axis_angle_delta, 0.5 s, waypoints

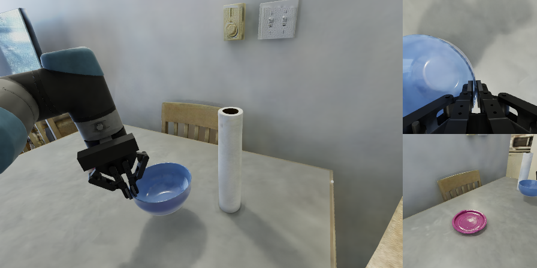R 512 -146 121, 10 -6 -99, -84 53 -12, 5. Camera 295 -477 425, 77 47 -43, 49 -87 -6

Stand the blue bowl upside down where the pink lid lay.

position: -0.6 18.6 1.8; rotation: 0.68 0.73 0.10 31.1; gripper: 0.0
